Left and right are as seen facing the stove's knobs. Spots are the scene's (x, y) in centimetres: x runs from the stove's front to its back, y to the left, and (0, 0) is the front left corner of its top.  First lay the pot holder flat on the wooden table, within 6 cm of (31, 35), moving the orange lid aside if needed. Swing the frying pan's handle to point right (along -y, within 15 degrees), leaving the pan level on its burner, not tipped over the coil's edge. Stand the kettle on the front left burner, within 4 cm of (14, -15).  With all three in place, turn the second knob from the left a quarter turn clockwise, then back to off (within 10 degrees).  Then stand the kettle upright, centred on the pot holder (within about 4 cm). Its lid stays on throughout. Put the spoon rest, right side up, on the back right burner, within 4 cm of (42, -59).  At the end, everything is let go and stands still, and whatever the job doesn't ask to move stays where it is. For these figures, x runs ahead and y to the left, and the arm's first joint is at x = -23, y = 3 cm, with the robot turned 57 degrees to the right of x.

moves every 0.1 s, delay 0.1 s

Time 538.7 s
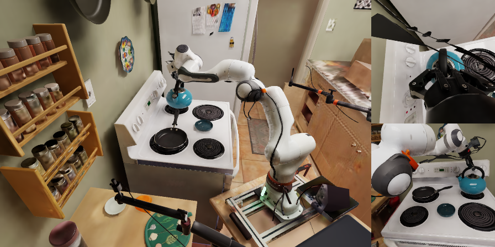C536 R490659594492584554593526474029e586619481

R501505500
R501504500
R501502501
R501500501
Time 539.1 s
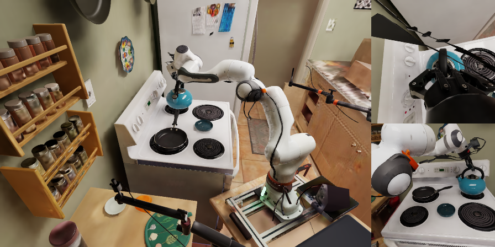C536 R490660594492584554593525474029e586619481

R501499502
hold
hold
hold
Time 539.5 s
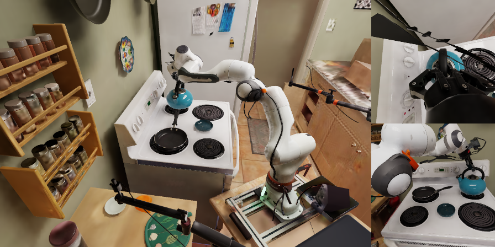C536 R491660594492584554593525474029e586619481

hold
hold
hold
hold
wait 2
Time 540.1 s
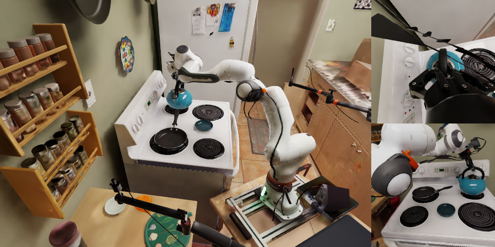C536 R490660594492584554593526475029e587618480

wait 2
R512500495500503500490
R523500491500507500490
R537499485500510500490
R545498480500512499490
R550497476500514499490
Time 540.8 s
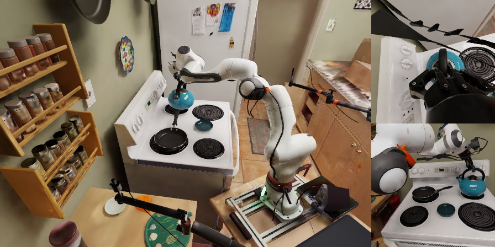C536 R496660593494584554591527468029e590614479

R538497480500510499490
R537497477500510499490
R537498474500511499490
R540497472501513500490
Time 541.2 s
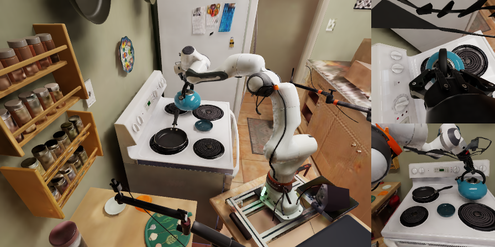C536 R509660587502584554586526456029e598604472

R532496477501511499490
R532494474501511499490
R532493470501512500490
R534493465501514500490
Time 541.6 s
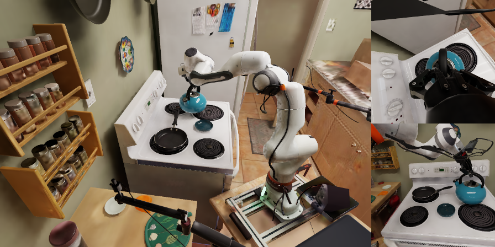C536 R518661580509584553580525446029e602597465

R527492471501511500490
R526491468501512499490
R525490464501513499490
R526490458501515499490
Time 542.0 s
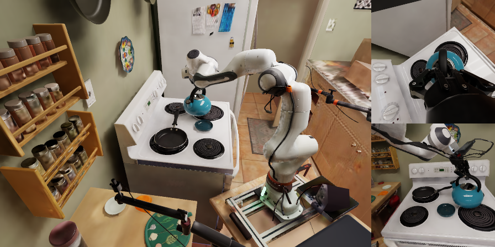C536 R526661571515584551572526436029e604592456

R520489466501511498490
R518488463501511498490
R515488459500512498490
R514489453500514498490
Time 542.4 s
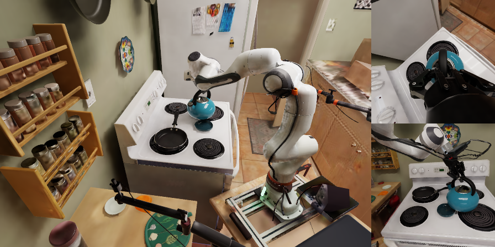C536 R533662561521584549563527427029e606588448

R509488461500511498490
R505487459501510498490
R503487457501511498490
R503487452500512498490
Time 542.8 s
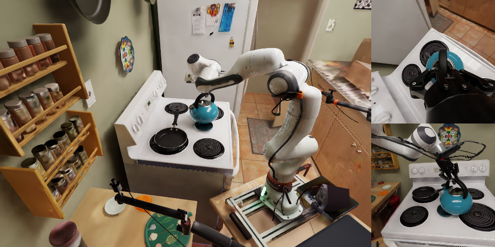C536 R536662550527584546554526420029e607586442

R500487461500509498490
R499486459500509498490
R500485457501510499490
R500486452501512499490
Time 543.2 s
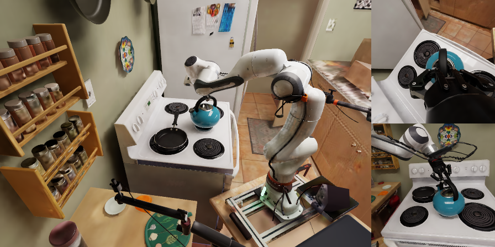C536 R537663537533585542543526414029e608585435

R499485461501509498490
R499485460500509498490
R499485458500510498490
R499485453500511498490
